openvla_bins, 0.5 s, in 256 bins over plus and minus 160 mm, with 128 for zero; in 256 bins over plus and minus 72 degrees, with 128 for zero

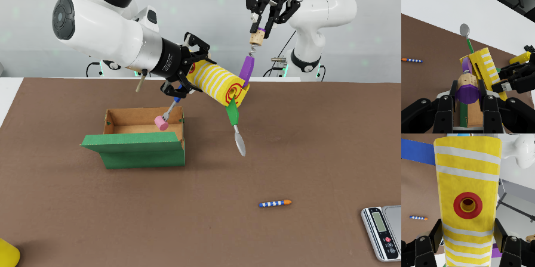R 13 -138 748, 68 14 72, 45 -86 -25, 68. L 133 -230 697, -33 93 15, -89 -25 -39, 30. Camera 896, 0 -59 -81

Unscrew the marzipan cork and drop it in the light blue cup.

127 130 128 128 128 128 81 128 128 128 161 30 113 1
